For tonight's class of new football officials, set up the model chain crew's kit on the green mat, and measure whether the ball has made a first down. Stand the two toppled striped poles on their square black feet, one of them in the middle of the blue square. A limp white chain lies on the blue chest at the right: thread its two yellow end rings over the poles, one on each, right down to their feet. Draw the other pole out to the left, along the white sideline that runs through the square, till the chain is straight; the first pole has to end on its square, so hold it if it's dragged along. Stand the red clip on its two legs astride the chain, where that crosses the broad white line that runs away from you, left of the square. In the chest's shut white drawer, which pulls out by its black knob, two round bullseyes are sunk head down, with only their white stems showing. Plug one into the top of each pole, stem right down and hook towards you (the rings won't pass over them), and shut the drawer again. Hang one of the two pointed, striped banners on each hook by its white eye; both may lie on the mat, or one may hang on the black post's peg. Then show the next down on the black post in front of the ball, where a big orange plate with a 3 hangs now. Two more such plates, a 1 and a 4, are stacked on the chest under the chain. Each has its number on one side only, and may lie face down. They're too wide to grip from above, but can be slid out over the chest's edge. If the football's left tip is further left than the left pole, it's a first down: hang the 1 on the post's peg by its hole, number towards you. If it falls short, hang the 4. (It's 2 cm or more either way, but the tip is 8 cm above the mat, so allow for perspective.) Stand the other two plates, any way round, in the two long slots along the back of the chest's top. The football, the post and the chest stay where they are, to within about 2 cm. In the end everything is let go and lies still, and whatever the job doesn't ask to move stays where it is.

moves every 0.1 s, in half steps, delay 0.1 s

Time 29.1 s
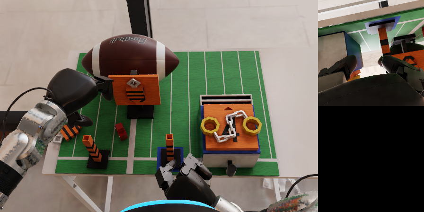C559 R503672313500550587403481511041e554639280 L457646336522597513559476577051e423618270

R547472482473526531506 L500500500500500500505
R541472488477524529507 L530504501494496496505
R532476491481522525506e534494467 L560508505486494489505
R528480493483520521505e532496465 L580512506481492487505
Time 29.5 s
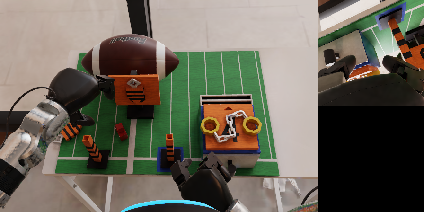C559 R511667311503563578410468529043e560636277 L460646337524596512558476578051e423619271

R518482497489514514505 L552512502484492491505
R514478501491512514506 L552512500484490491505
R520484497489514516506 L562510499482490489505
R528482497485518517505 L582510498479490485505
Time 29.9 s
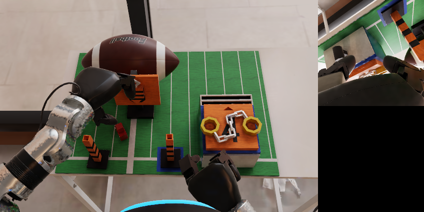C559 R515664311505569573416463540045e564635273 L472647338530595505552479583051e428623277

R520488497489514514505e517498473 L552510498484492491505
R518486499489514514506e517500469 L552510498484490491505
R518486501489516516506 L562510499482490491505
R520478505489518518505 L582510498479490487505
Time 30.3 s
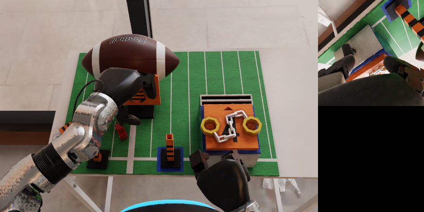C559 R519663310506574567423461550046e566635270 L481648338537593499547483587051e434626282

R516486501491514514505 L550510498484492493505
R516488501489514514506 L548516496484492493505
R518490503487516515505 L558520497484492493505
R522488505485518517505e511500476 L580524494480492489505
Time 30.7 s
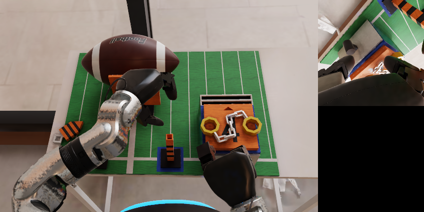C559 R522660311505579561432458560048e568634269 L495649337545589490541489590051e444628287

R516490503489514514505e509504472 L550518498486492495505
R512488507491514516506 L548524496486492495505
R511484513493514518506 L556528495488490495505
R514488511489518520505 L570532491486492493505
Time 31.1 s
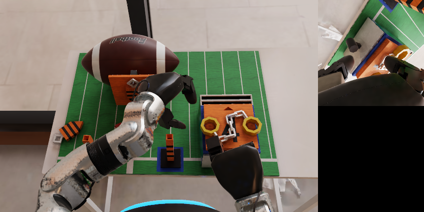C559 R525659313504584555443457570049e569634266 L506653336551584484536496593051e454630290

R517488515485522523506 L554528494488492495505
R521488519481526527506 L542524496490494498505
R521488525479528531507e499508488 L526514497496496498505
R521486527478528533506e497512488 L512506499500500500505
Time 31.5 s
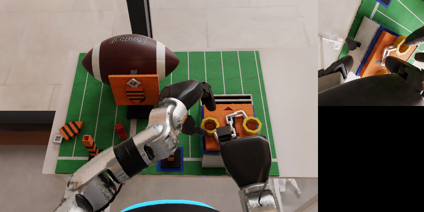C559 R528658315499589545459458581051e569634266 L516657335555581480532502595051e463632290

R521484529480526533507 L506500496502502502505
R525482533481526531506 L506502494500504502505
R523484531481526531506 L506502494502504502505
R523486531479526531506 L506500494502504502505
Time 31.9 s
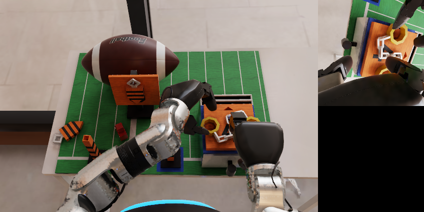C559 R531656320487593534480464591053e568636266 L516658336556581480530502595051e464632290

R527486533481528531505 L506500494502504502505
R529488533480528533505 L504500496502502502505
R529490533480528533500 L502500498502502502505
R529490533480528533500 L500498500500500500505
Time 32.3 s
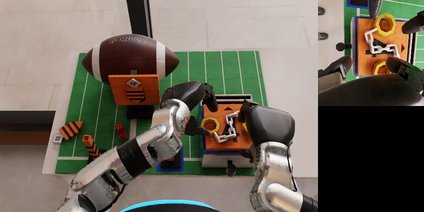C559 R534655326473593524501476597055e566637268 L517658335555581480531502595051e464632290

R527494531483526531500 L500498500500500500505
R527500527485524527500e483512511 L500498500500500500505
R523500521489520520500 L500500502500500500505
R521498519493516516500 L500500500500500500505
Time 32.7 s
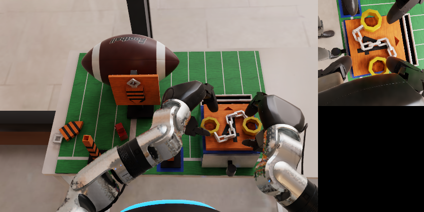C559 R537655330460590518517489598055e564638271 L517658335555581480532502595051e464632290

R521496519495516512500 L500500502500500500505
R517500517493516514500 L500500500500500500505
R513500515493512512500 L500500500500500500505
R514500511495512512500 L500500500500500500505
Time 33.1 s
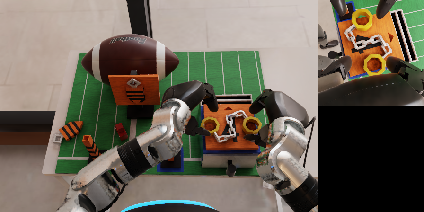C559 R540656333453587516527497596055e561639272 L517658335555581480532502595051e464632290

R512498511496510510500 L500500500500500500505
R508496508500506506500 L500500500500500500505
R508494506 L500500500500500500505
R506494504 L500500500500500500505
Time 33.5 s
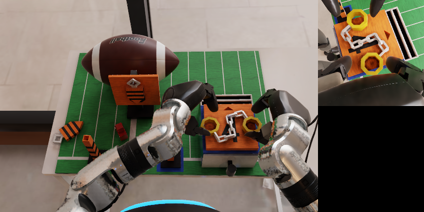C559 R541657334448584515532502595055e560639273 L517658335555581480532502595051e464632290

R506494502 L500500500500500500505
R506496502 L500500500500500500505
R504496502 L500500500500500500505
R504496502 L500500500500500500505
R504496500 L500500500500500500505
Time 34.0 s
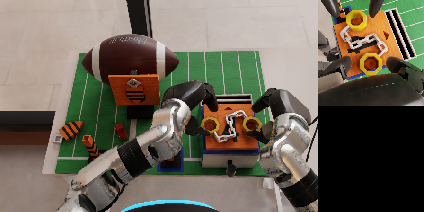C559 R541657334448584516532502595055e560639273 L517658335555581480532502595051e464632290

R504498500 L500500500500500500505
L500500500500500500505
L500500500500500500505
L500500500500500500505
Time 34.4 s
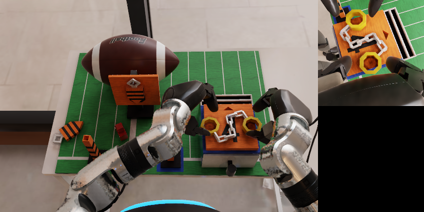C559 R542656334449584516532501595055e561639273 L517658335555581480532502595051e464632290

L500500500500500500505
L500506500500500500505
L500512500500500500505
L500518500500500500505
L500522498498500500505
L500522498498500500505
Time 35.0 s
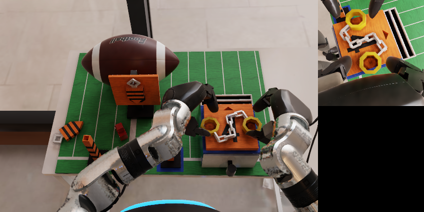C559 R542656334449584517532501595055e561639273 L517659335555581480532501595051e464633290

L500522498500500500505
L500522498500500500505
L500522496500500500505
L500516496500500500505
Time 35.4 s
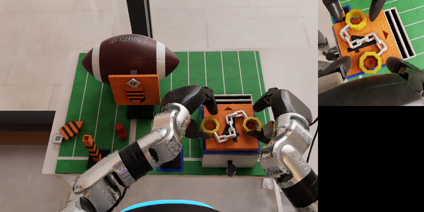C559 R542656334449584517532501595055e561639273 L517661335555581480532501595051e465634289

L500516498498500500505
L500516498498500502505
L500516498498500502505
L500512496500500500505
